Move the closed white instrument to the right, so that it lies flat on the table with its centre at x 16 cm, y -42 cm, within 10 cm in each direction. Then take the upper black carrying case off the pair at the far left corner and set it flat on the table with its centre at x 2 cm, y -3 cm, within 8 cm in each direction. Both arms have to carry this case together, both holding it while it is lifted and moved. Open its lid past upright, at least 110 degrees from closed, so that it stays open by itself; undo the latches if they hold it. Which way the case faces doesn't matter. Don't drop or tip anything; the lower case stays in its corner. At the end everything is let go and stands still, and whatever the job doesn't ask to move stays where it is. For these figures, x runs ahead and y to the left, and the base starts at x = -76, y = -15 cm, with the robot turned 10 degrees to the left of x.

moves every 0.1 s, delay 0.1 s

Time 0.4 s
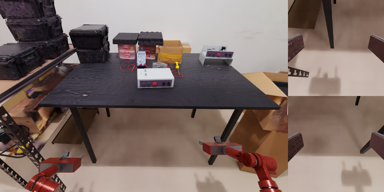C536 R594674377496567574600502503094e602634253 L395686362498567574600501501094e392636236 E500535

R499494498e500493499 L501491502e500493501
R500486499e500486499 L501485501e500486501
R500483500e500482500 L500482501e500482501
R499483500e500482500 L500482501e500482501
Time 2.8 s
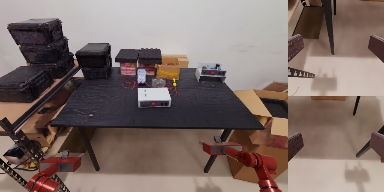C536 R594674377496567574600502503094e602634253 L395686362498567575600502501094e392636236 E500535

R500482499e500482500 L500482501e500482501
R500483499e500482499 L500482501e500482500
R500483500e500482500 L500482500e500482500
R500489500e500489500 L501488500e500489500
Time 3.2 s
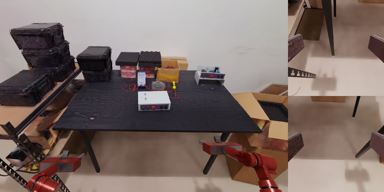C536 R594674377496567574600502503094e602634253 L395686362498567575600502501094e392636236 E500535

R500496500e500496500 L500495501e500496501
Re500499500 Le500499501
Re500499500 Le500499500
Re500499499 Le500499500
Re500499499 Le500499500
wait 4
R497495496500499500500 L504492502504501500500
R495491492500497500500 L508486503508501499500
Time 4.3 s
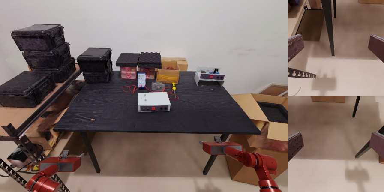C536 R593673376496567574600502503094e602634253 L395685362498565576600502501094e393636236 E500535

R490484485500495499500 L515474505515502499500
R485477479501493499500 L521463508521504498500
R483473476501491499500 L525459508523504497500
R482471475500490499500 L525457509525504498500
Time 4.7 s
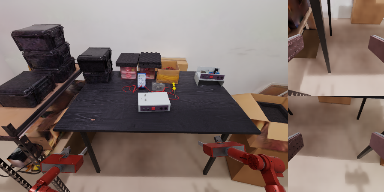C536 R588667371491567574599502511094e603634249 L401675365502548588600501497094e397636230 E500535

R478466478499487499500 L526456509521504498500
R475462482498485498500 L525457507516503498500
R471456487496482498500 L524458507511503499500
R468451489495479498500 L524459507508503499500
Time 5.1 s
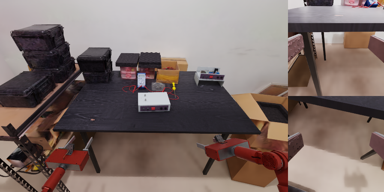C536 R577651359476569568594500533094e608633252 L413653369509517598600499491094e411636226 E500535

R463454492496479497500 L521463510505502499500
R459460494497480496500 L519467513503502500500
R452471497498480495500 L513474519500501500500
R445480499499480494500 L508480524498501500500
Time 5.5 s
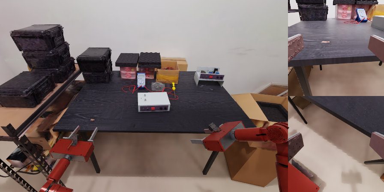C536 R561633356461575553580498560094e608625273 L422639374512510599599500488094e412636231 E500535

R441484499500480494500 L505482526496501501500
R440486499500480493500 L504484526495500501500
R440488499499480493500 L503483522495500501500
R440487500500480493500 L502483518494500501500e475496534
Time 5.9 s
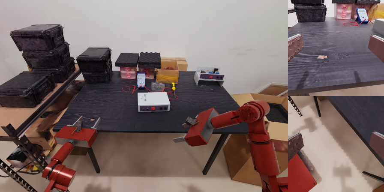C536 R536627355455580539557492582094e596616289 L424632385513517598599500487094e408636244 E500535

R439486500500480493500 L499483512493500501500e473494532
R439487499500480493500 L497482507493500502500
R442487499500482494500 L498483505492499501500
R447488499500483494500 L499484504493500501500
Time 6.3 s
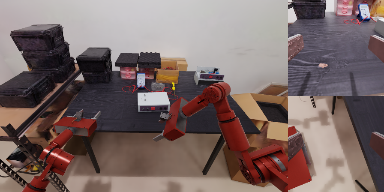C536 R513623355454585526532488594094e582604300 L424626390512526596599500487094e400634256 E500535

R461491499500487496500e467473507 L499488503495500501500e489492520
R475494499500492497500e476483502 L499492502497500500500
R488497499500497499500 L499496501
R497499500
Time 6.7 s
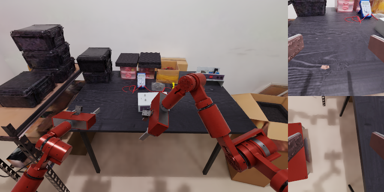C536 R496620354455588517512487598094e568593304 L423621391512534593599500487094e397631264 E500535

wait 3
B505500500
B510500501
B515501502
B518501502
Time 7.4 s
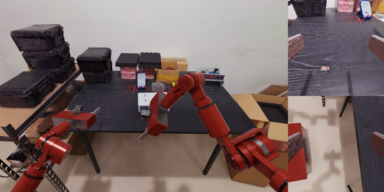C536 R495619354455588517511487598094e567592304 L423620391512534593599500487094e396630265 E500535

B518501502
B518501502
B518502503
B518502503
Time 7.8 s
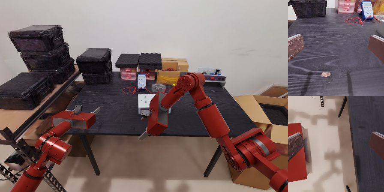C536 R495619354455588517511487598094e567592304 L423620391512534593599500487094e396630265 E500535

B518502503
B518502503
B518502503
B518502503
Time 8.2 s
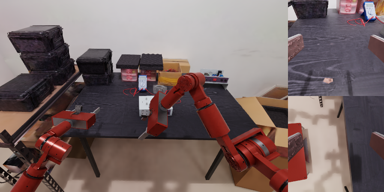C536 R495619354455588517511487598094e567592304 L423620391512534593599500487094e396630265 E500535

B518502503
B518502502
B518502502
B518502503
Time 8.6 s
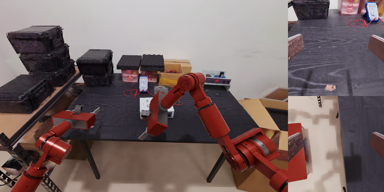C536 R495619354455588517511487598094e567592304 L423620391512534593599500487094e396630265 E500535

B519502503
B519502503
B519502503
B518502503
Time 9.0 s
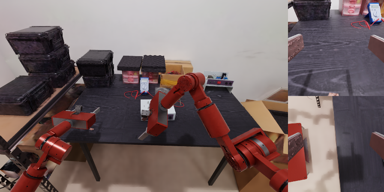C536 R495619354455588517511487598094e567592304 L423620391512534593599500487094e396630265 E500535

B518502503
B518502503
B518502502
B518502502
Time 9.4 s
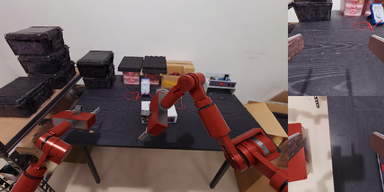C536 R495619354455588517511487598094e567592304 L423620391512534593599500487094e396630265 E500535

B518502503
B518502503
B518502503
B518502503
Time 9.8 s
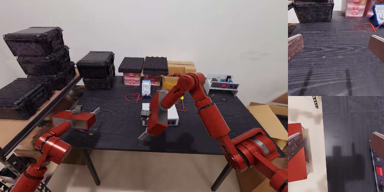C536 R495619354455588517511487598094e567592304 L423620391512534593599500487094e396630265 E500535

B518502503
B518502503
B518502503
B518502503
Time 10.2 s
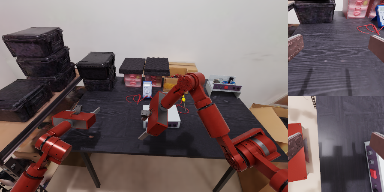C536 R495619354455588517511487598094e567592304 L423620391512534593599500487094e396630265 E500535

B518502503
B518502502
B518502502
B518502503
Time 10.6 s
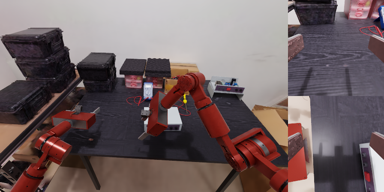C536 R495619354455588517511487598094e567592304 L423620391512534593599500487094e396630265 E500535

B519502503
B519502503
B519502503
B518502503
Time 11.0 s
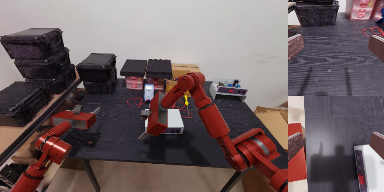C536 R495619354455588517511487598094e567592304 L423620391512534593599500487094e396630265 E500535

B518502503
B518502502
B518502502
B518502503
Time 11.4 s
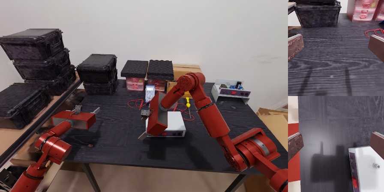C536 R495619354455588517511487598094e567592304 L423620391512534593599500487094e396630265 E500535

B518502503
B518502503
B518502503
B518502503
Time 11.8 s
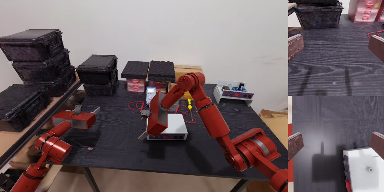C536 R495619354455588517511487598094e567592304 L423620391512534593599500487094e396630265 E500535

B518502503
B518501503
B518501503
B519502503
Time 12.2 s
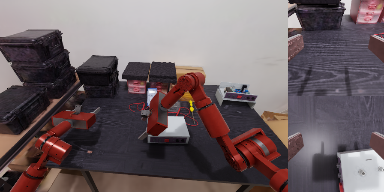C536 R495619354455588517511487598094e567592304 L423620391512534593599500487094e396630265 E500535

B519502503
B519502502
B518502502
B518502503
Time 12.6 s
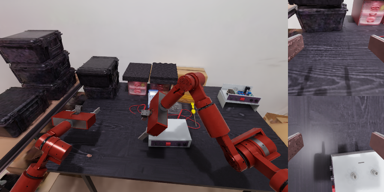C536 R495619354455588517511487598094e567592304 L423620391512534593599500487094e396630265 E500535

B518502503
B518502503
B518502503
B518502503
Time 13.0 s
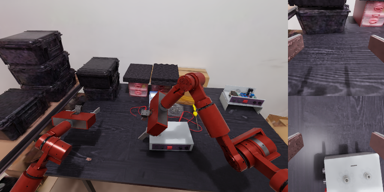C536 R495619354455588517511487598094e567592304 L423620391512534593599500487094e396630265 E500535

B518502502
B518502502
B518502503
B518502503
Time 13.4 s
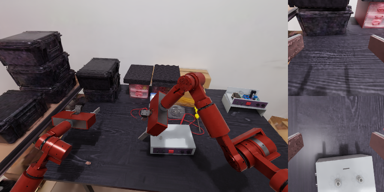C536 R495619354455588517511487598094e567592304 L423620391512534593599500487094e396630265 E500535

B518502503
B518502503
B519502503
B519502503
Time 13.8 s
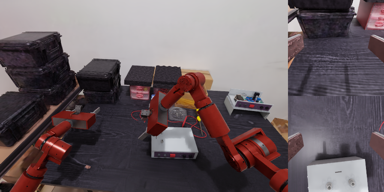C536 R495619354455588517511487598094e567592304 L423620391512534593599500487094e396630265 E500535

B514501502
B508501501
hold
hold
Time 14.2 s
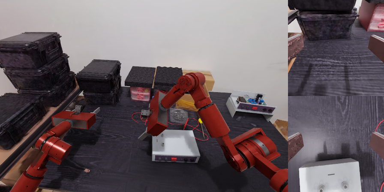C536 R495619354455588517511487598094e567592304 L423620391512534593599500487094e396630265 E500535

hold
R502508500
R503517500
R506533501500499499500
R509546503
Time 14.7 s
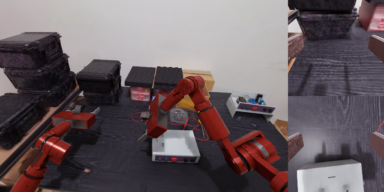C536 R495624354455588517510486599094e568595302 L423620391512534593599500487094e396630265 E500535

R511542502
R513533501
R518520502499504500500
R522508503499507500500
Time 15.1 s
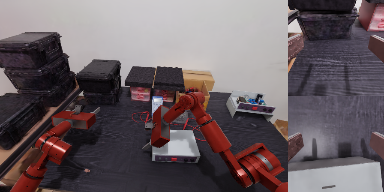C536 R500640355456588517511486598094e573604298 L423620391512534593599500487094e396630265 E500535

R527503506500511500500
R532501508500514500500
R538500504500512500500
R542501500500510500500e517514489
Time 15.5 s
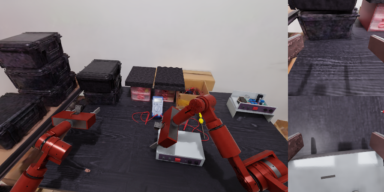C536 R512640358458587524526486595094e580609295 L423620391512534593599500487094e396630265 E500535

R546502495500505499500e521514488
R548501489
R550501487
R550501487499499500500
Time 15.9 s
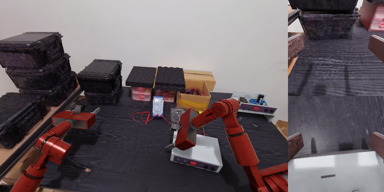C536 R531640355460588527533486593094e591615291 L423620391512534593599500487094e396630265 E500535

R550500487499498500500
R551500487500498500500
R550500487
R550501486500498499500
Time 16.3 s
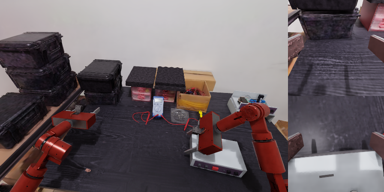C536 R553640350459587526530486594094e606618286 L423620391512534593599500487094e396630265 E500535

R550501486
R550500487500499500500
R547500487500498500500
R544500488
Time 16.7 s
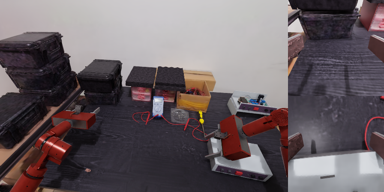C536 R571641345459587525528486595094e619618279 L423620391512534593599500487094e396630265 E500535

R535500490
R527500492500499500500
R517500496
R510500498
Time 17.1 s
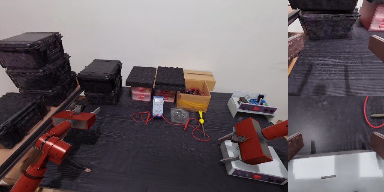C536 R588641341458587524526486595094e629617273 L423620391512534593599500487094e396630265 E500535

R504500499
hold
hold
hold
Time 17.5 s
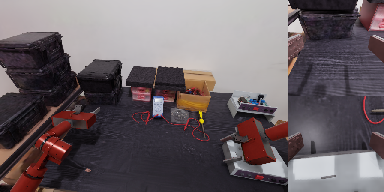C536 R589641340458587524526486596094e630617273 L423620391512534593599500487094e396630265 E500535

R496495500
R491491501
R485479501
R480465504
R480453505
